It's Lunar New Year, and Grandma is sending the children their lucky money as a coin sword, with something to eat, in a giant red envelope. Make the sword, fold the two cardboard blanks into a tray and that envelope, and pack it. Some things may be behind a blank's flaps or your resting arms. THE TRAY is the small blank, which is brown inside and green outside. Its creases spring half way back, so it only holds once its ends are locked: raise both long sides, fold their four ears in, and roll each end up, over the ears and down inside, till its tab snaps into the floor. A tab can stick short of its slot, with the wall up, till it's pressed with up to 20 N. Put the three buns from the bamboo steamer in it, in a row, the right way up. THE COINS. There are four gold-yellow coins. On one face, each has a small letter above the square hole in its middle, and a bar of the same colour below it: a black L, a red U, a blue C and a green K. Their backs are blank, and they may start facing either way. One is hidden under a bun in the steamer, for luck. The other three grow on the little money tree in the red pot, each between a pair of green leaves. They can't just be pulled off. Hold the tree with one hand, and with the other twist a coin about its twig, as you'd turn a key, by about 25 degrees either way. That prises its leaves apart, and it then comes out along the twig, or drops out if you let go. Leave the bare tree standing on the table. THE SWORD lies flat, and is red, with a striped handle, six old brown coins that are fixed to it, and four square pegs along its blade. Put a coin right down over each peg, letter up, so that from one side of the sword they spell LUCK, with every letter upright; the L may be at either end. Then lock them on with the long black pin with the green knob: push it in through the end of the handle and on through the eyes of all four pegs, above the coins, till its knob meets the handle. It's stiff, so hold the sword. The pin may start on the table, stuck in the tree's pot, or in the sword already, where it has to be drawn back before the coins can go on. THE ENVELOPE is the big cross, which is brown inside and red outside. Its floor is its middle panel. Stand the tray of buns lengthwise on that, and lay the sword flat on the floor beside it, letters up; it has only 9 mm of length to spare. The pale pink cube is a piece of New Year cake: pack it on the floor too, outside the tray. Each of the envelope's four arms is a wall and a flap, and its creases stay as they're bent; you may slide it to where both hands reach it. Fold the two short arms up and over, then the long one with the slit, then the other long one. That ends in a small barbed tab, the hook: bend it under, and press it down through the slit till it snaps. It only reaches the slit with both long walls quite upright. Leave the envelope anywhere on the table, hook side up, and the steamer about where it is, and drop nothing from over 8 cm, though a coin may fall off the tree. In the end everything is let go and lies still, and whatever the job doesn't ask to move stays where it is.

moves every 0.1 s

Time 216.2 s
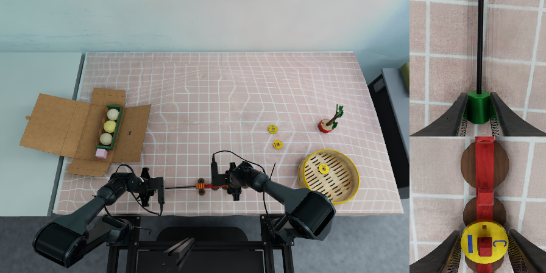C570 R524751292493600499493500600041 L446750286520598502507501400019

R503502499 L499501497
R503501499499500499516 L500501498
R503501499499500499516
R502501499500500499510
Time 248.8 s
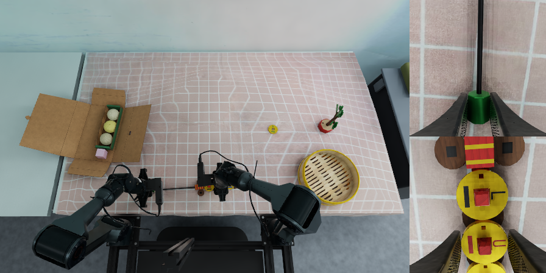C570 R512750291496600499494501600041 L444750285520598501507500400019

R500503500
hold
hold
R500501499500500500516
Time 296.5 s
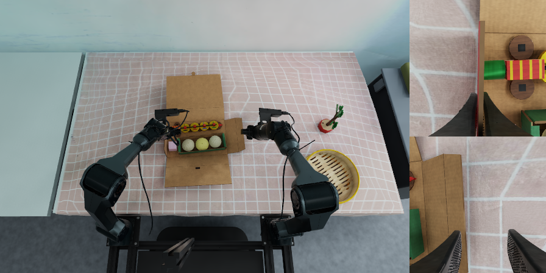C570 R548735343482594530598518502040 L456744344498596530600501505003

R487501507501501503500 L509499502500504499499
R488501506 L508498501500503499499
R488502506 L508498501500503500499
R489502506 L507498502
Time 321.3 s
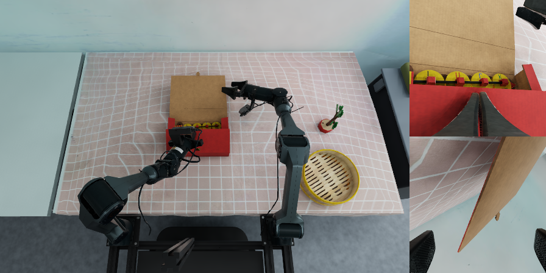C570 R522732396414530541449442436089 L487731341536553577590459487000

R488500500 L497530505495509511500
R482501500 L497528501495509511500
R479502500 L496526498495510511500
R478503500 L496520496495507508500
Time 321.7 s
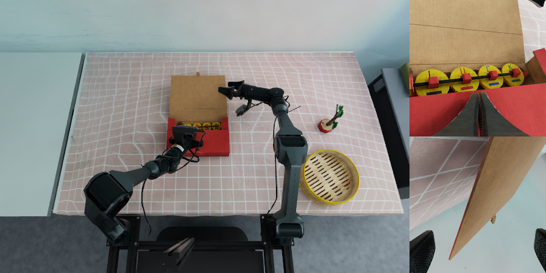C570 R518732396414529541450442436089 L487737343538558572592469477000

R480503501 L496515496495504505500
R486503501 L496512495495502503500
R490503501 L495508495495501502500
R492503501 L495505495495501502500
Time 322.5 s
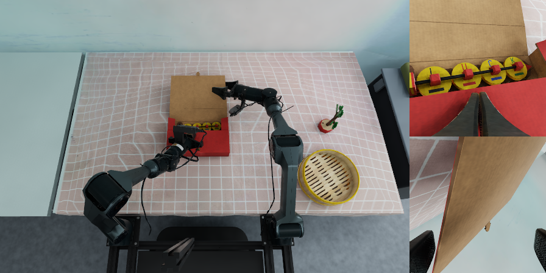C570 R512733396414529541450442436089 L487738343537561570593472475000

R494503501 L497494497
R496503501 L498494498
R498501501 L498494499
R498501501 L498494500
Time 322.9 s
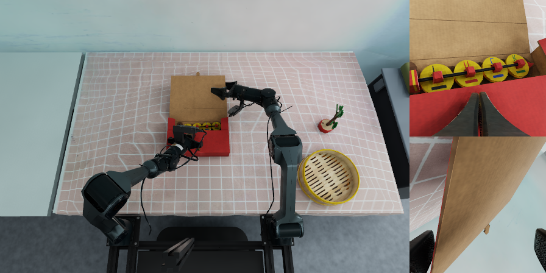C570 R510733396413529541450441436089 L486738342536563569593473476000

R498501501 L498494500
R498501501 L499495500
R498501501 L499494500
R498501501 L499494500
L499495500
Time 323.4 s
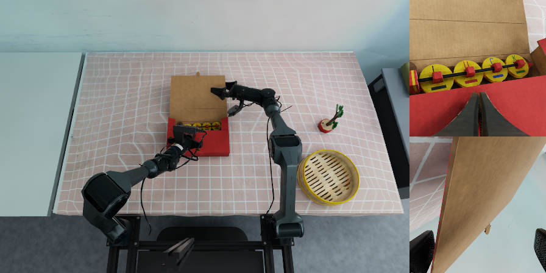C570 R510733396414529541450442436089 L486738342536563569593473475000

L499495500
L498495500
L498494500
L499494500
L499495499
L499494499
L498495500
L498495500
L498495500
L498495500
L499494500
L499495499
L499495499
L498495500
L498494500
L498494500
L498495500
R502492497 L498506500
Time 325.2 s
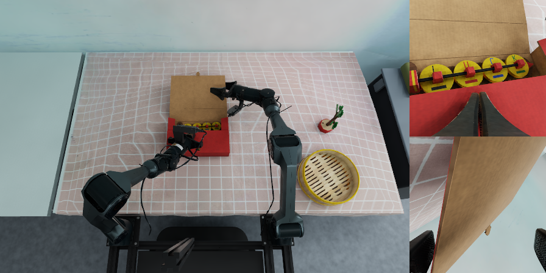C570 R510734396414530541449442436089 L486738342536563569593473476000

R503485494 L499517500
R502475489 L499515500
R501469485 L497512498
R500466481 L494513495496500501500
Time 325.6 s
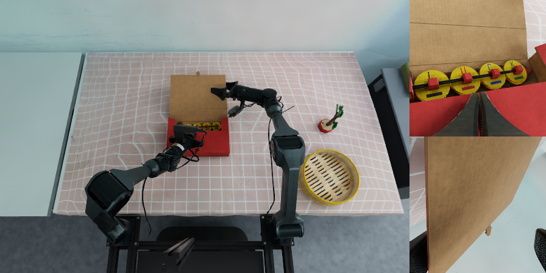C570 R511728392414531542449442437089 L487738344538559571592471475000

R500466479500499501500 L494513494496500501500
R500469476503498499500 L494513494496500502500
R499472473506497497500 L494513493496500502500
R499476469512494494500 L494513494496500502500
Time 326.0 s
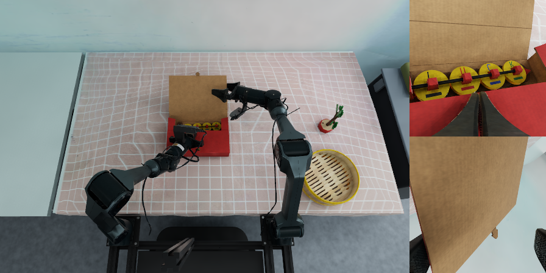C570 R511719385415532542448445435089 L487738344538559571592471475000

R499480467516492492500 L494513494496500502500
R499483465518491491500 L494513494496500502500
R498486463518490491500 L494513494496500502500
R498489462519490490500 L494513494496500502500
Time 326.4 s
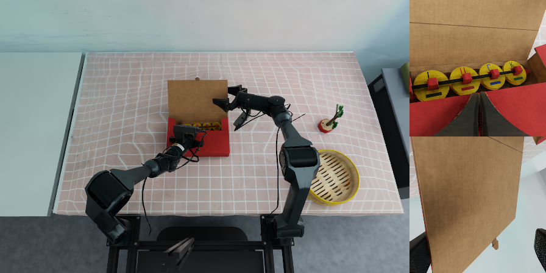C570 R512715376415533541448461424089 L487738344538559571592471475000

R498492461519489490500 L493513494496500502500
R498496460519488490500 L493513494496500502500
R499498460520488490500 L494513494495500502500
R499502459520487490500 L494513494495500503500
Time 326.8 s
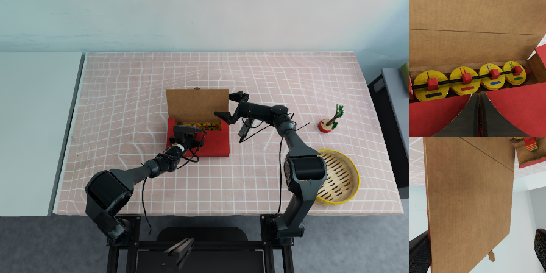C570 R514714362415536539454487412089 L487738344538559571592470475000

R499505458520486489500 L494513493495500503500
R500508463521486489500 L495513493495500502500
R500510467521486489500 L494513494495500502500
R500511472521485490500 L494513494495500502500
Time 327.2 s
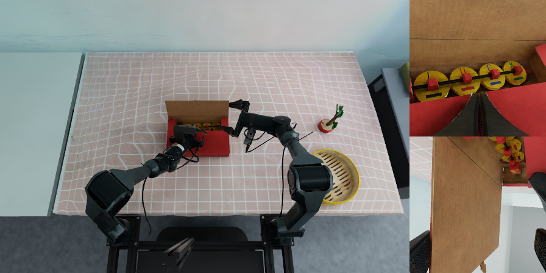C570 R515717352416539537466514407089 L487738344538559571592471474000

R500513474520486490500 L494513494495500502500
R499509481513489494500 L495507488497501502500
R497505487507492497500 L496501482498503503500
R498506488509492496490 L496492475501506504500
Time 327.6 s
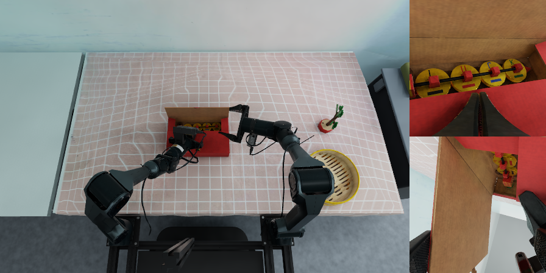C570 R516719349416540536475530408087 L487738342539559571592472473000

R500509486514489494490 L498482470504509504500
R502512485518487491485 L501472471508512504500
R503513485520486491489 L502466474511514503500
R503514486521486490485 L502464477513515504500
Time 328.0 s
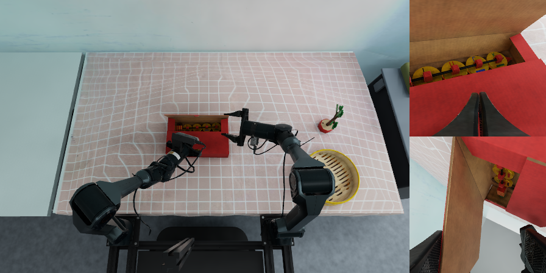C570 R517722346416542535489549414068 L487730333545555570589479460000

R503514486521485490489 L502462478514516504500
R502514487521485490485 L502461480514516504500
R501515488521485491489 L502461481514516504500
R501516488521484491484 L501463480512515505500
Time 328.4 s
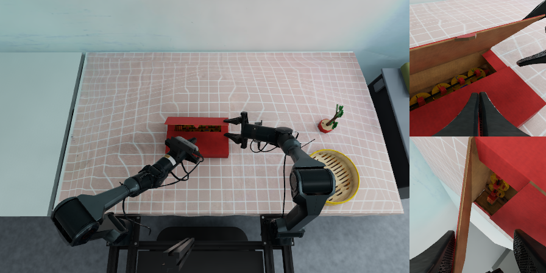C570 R519725344416543534507570428048 L489716328556544570580490441000

R500517488520484491489 L499464481510513505500
R499515489512488494495 L498470483507510504500
R499513490505492496500 L497475486505507503500
R499511492500496498500 L497484492503504502500
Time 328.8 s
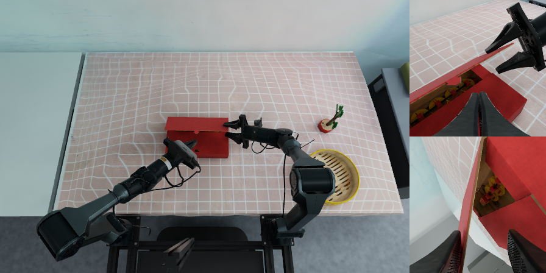C570 R519727343416543532517579441041 L489707323563541566573499431000

R499510492499497499500 L497490497
R499510492498497499500 L497495499
R499510493498497499500 L496496500
R498501498488503504500 L496496500
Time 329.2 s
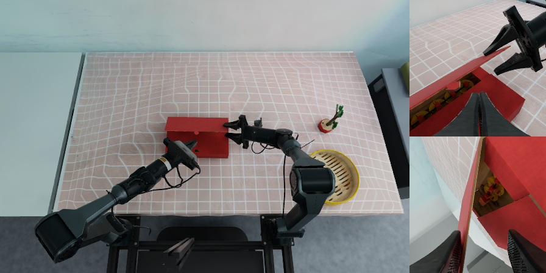C570 R519727343416543532518579441041 L489706322564541566572500430000

R496493503478509509500 L496496500
R508494503481508508500 L496496500
R520495503490504504500 L496496500
R529497502 L496496500
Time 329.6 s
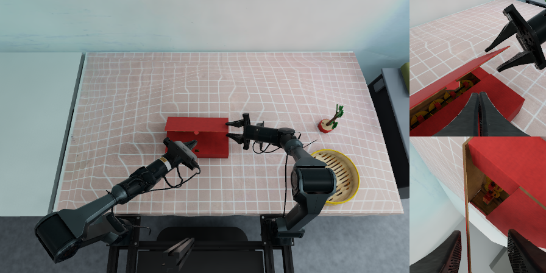C570 R522726343416543532506567426040 L490706322564541566572500430000

R533498502 L496496500
R523495484507494498500 L496496500
R513493467514490495500 L497497500
R506492454519486493500 L497497501
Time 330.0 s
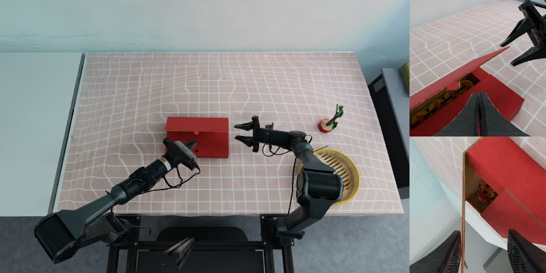C570 R529724338416543532511573432040 L489706322564540566572500430000

R504491449521485492500 L497497501
R503494466515489494500 L497498501
R501497482508493497500 L497497501
R501499494503497499500 L497497501
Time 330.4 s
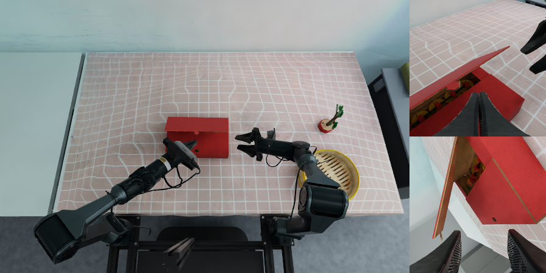C570 R530722328415544530522581445040 L489706322564541566572500430000

R501500496 L497497501
R501500497 L497497501
R501499497 L497497501
R501499498 L498498501
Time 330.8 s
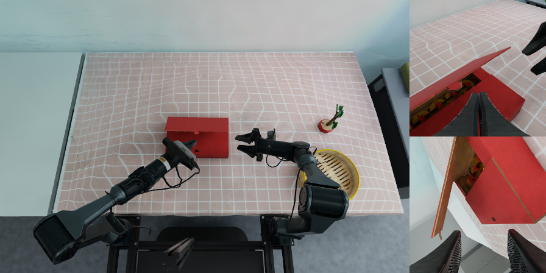C570 R530722328415544530522581445040 L489705322563540566572500431000

R501499498
R500500497
R500499498
R500500498
R501499498
R501499498
R500499498
R500499498
R501499498
R500499498
R500499498
R501499498
R501499498
R500499498
R500499498
R500499498
R501499498
R501499498
R500499498 L501499509500498500500
R500500498 L503498518500497499500
R500499498 L504499525500496500500
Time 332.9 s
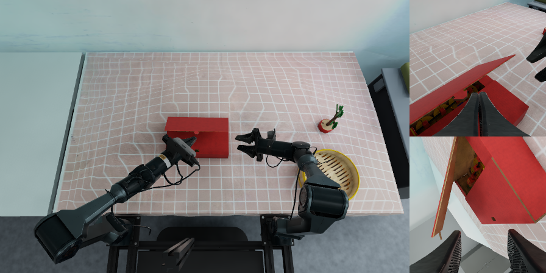C570 R530722328415544530522581445040 L489703324563539567573500432000

R500499498 L505503528499496500500
R500500498 L504506522499497501500
R500500498 L503509515498498501500
R500500498 L502509508
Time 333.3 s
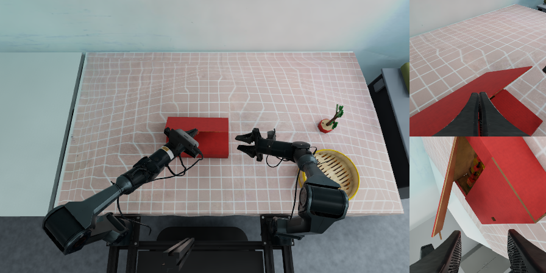C570 R530722328415544530522581445040 L490703332560539570576499435000

R500500498 L501508504
R500500498 L501512502498500502500
L502518502497500503500
L502521502496500504500
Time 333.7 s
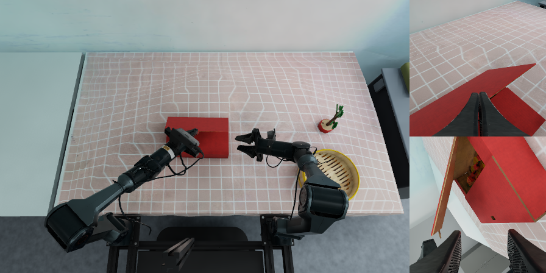C570 R530722328415543529523581446040 L490706333559541569576499435000

L502521502496500504500
L501519501496500503500
L501514501497500502500
L500513501497499502500
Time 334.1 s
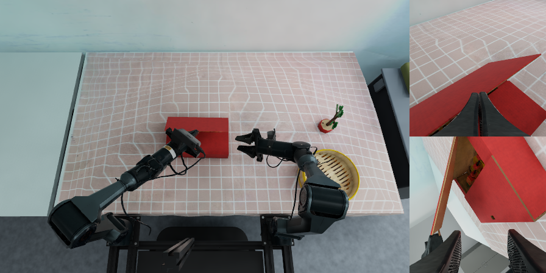C570 R530722328415543529523581446040 L490709333558544568576500435000

L500515501497499502500
L501516500497500502500
L501517500497500502500
L501514500497500502500
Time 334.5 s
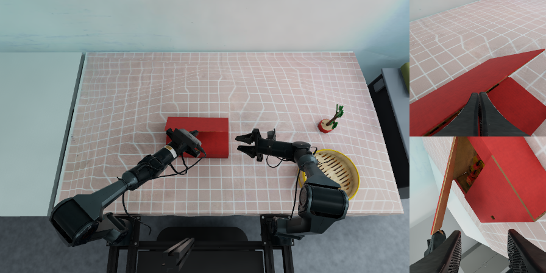C570 R530722328415543529523581446040 L490711333557546568576500436000

L501512500
L501510499
L500510499
L501509500
L501509500
L501509499
L500510499
L501509499
L501509500
L500510499
L500509499
L501509499
L501509499
L500509499
L500509500
L501509500
L501510499
L500509499
L501509499
L501510499
L501510499
L500509500
L500509500
L501509499
L501510500
L500511502
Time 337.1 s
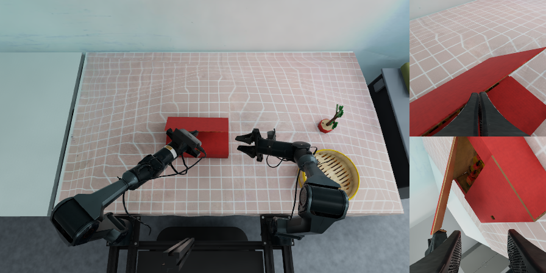C570 R530722328415543529523581446040 L490712333557546568576500436000

L501511501
L500510501
L500509501
L500508501
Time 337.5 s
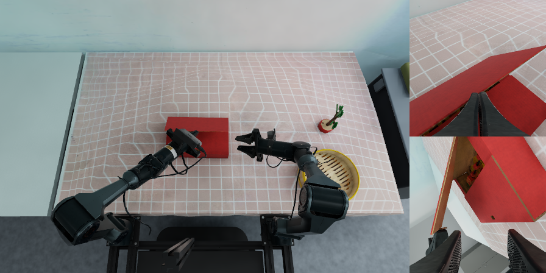C570 R530722328415543529523581446040 L490713334557547567576500436000

L500508501
L500508501
L500508501
L500508501
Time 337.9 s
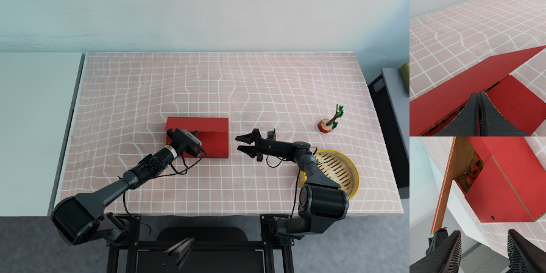C570 R530722328415543529523581446040 L490713334557547567576500435000

L500508501
L500506501
L500504500
L500503500
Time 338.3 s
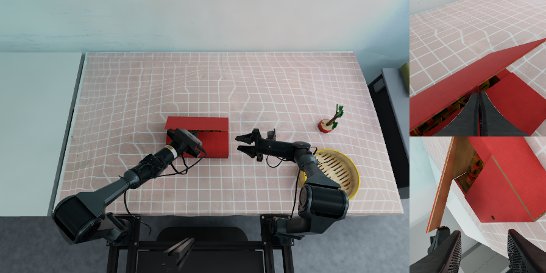C570 R530722328415543529523581446040 L490714334557548567576500436000

L501502500
L501502500
L501502500
L501502500
L501502500
L501502500
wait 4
L495486496503499497500
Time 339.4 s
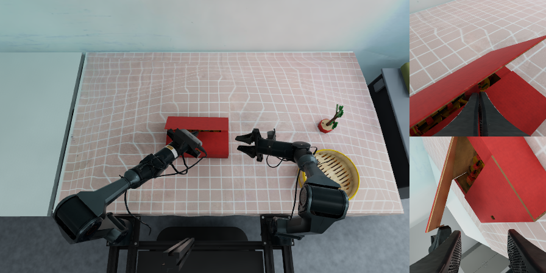C570 R530722328415543529523581446040 L490715334556549567576500435000

L490472491506499495500
L491464495507499494500
L495462501508499494500
L497474512505497496500
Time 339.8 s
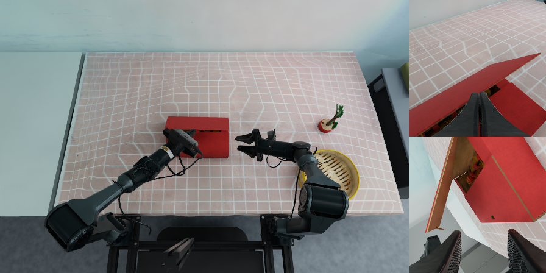C570 R530722328415543529523581446040 L488707333558542570577500436000

L498482520504496497500
L499497525501496499500
L499512527498496502500
L500520519496497503500
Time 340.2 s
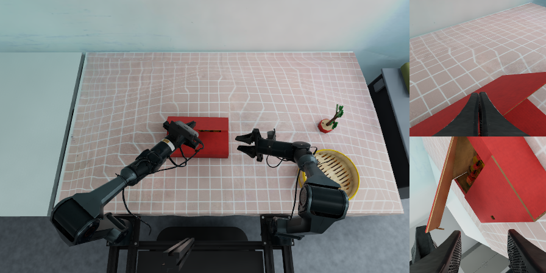C570 R530722328415543529523581446040 L488706340555540573580500440000

L500522511495499503500
L501519497496501503500
L501517488496502503500
L500518483496503504500
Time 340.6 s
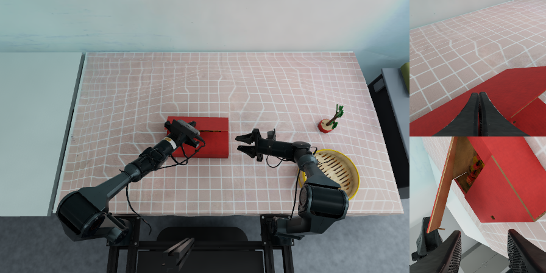C570 R530722328415543529523581446040 L488711342553544572581499441000

L499523480494503504500
L499526479493503505500
L499527479493503506500
L499528481493503506500
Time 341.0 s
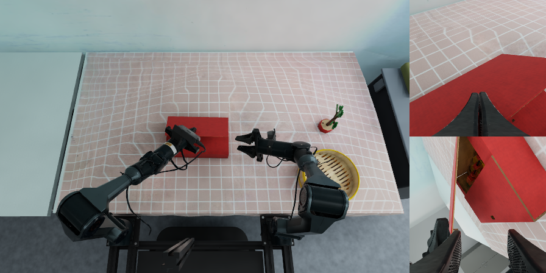C570 R530722328415543529523581446040 L488716338554548569579499439000

L500529481493503506500
L500529483493503506500
L500529485493503506500
L499526487494502505500
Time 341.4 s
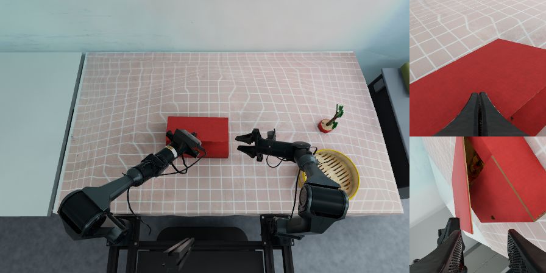C570 R530722328415543529523581446040 L488722335553553566578499437000

L499521489495502505500
L499519490495502504500
L499519491495502504500
L499520490495501504500
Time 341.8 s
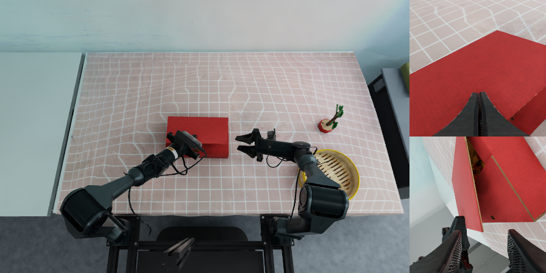C570 R530722328415543529523581446040 L488724334553555564578499437000

L499521490495501505500
L499520490495502505500
L498517491496502504500
L498514492496501503500
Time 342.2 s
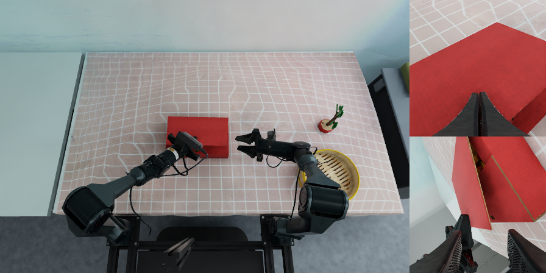C570 R530722328415543529523581446040 L488727333552558563577499437000

L498512492496501503500
L498511492497501503500
L498511492497501503500
L498512492497501503500
L498511492497501503500
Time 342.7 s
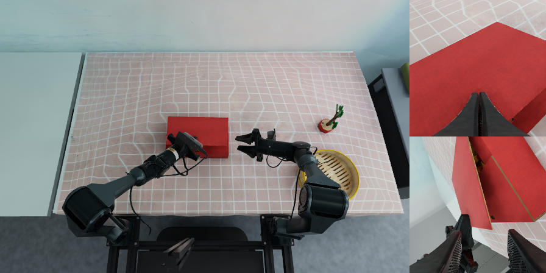C570 R530722328415543529523581446040 L488727333552558563577500437000

L498511492497501503500
L498511492496501503500
L498511492496501503500
L498511492497501503500
L498511493497501503500
L498511492497501503500
L498511492496501503500
L498511493496501503500
L498511492497501503500
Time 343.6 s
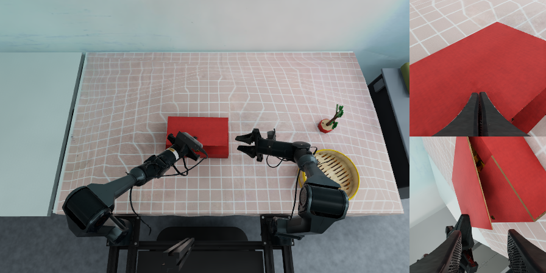C570 R530722328415543529523581446040 L488727333552558563577499437000

L498511493497501503500
L498511492497502503500
L498511492497501503500
L498511493497501503500
L498511493497501503500
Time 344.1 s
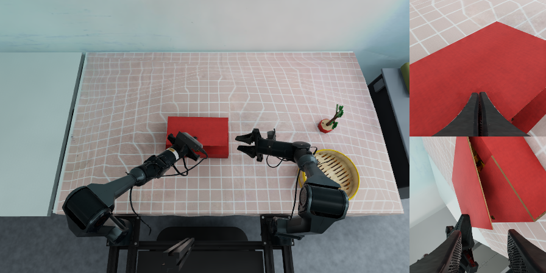C570 R530722328415543529523581446040 L488728333552558563577500437000

L498511493497501503500
L498511493497501503500
L498511493497501503500
L498511493497501503500
L498511493497501503500
L498510493497501502500
L498507495497501502500
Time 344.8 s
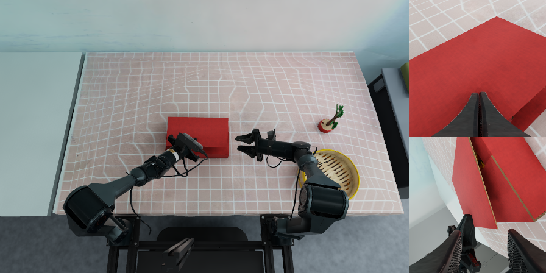C570 R530722328415543529523581446040 L488729332552559562577500436000

L499505497
L499503498
L499503498
L499502498
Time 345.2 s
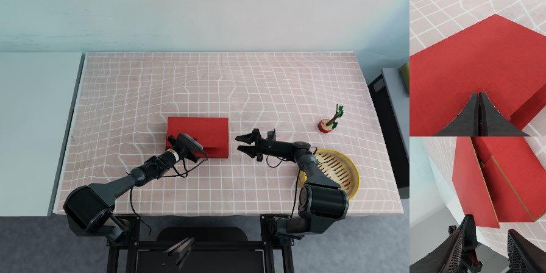C570 R530722328415543529523581446040 L488730331552560561577500436000

L499502499
R500502491 L499503498
R501505482 L499504498
R501506477 L499505498
R500504479 L499506497
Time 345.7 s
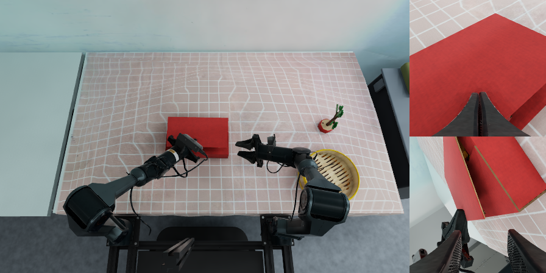C570 R530725322415544528523580445040 L488730331552560561577500436000

R500501483 L499506497
R500499490 L499505498
R500498493 L499505498498500501500
R500498494 L499504498
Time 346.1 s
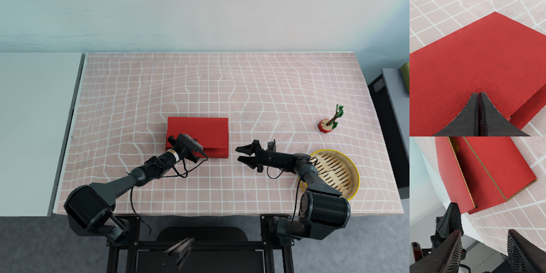C570 R530726317415544528524580445040 L488730331552560561577500436000

R500498493 L499504498
R499498492 L499505498
R499499492 L499505497
R500499492 L499505497
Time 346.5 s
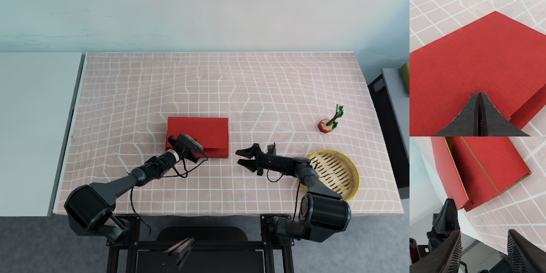C570 R530727315415544528524580445040 L488731331552560561576500436000

R500498496 L499504497
R500497499 L499504497
R499496500 L499504498
R499496500 L499504498
R499496501 L499504497
R500497501 L499504497
R499497501 L499504498
R499496501 L499504497
R499497501 L499504497
R499497501 L499504497
R499497501 L499504498
R499497500 L499504497
R499497500 L499504498
R499497501 L499504498
R499497501 L499504498
R499497501 L499504498
R499497501 L499503498
R499497501 L499503498
